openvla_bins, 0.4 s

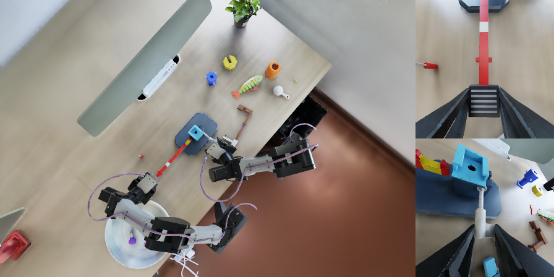R 40 17 1136, -39 -65 66, 61 -71 -34, 31. L -250 195 1108, 35 -30 89, 75 66 -7, 44. Camera 1176, 0 -10 -100

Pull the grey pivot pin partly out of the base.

128 129 129 127 129 127 81 130 124 129 128 128 128 0
